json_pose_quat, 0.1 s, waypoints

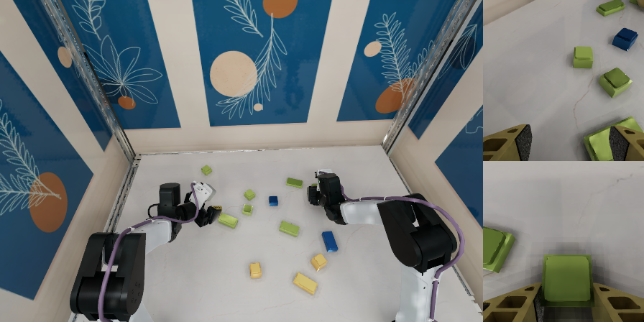R 509 -210 15, 78 -3 -62, -4 -100 0, 31. L 421 181 85, 59 -65 -49, -75 -67 -2, 56. Camera -56 76 814, 68 0 -74, -2 -100 -3
{"right": {"position": [0.509, -0.210, 0.015], "rotation": [0.010, 0.901, -0.018, 0.433], "gripper": 0.031}, "left": {"position": [0.421, 0.181, 0.085], "rotation": [0.200, 0.786, -0.357, 0.464], "gripper": 0.056}}

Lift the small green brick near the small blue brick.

{"right": {"position": [0.510, -0.210, 0.015], "rotation": [0.009, 0.900, -0.019, 0.436], "gripper": 0.000}, "left": {"position": [0.419, 0.149, 0.086], "rotation": [0.253, 0.751, -0.427, 0.435]}}
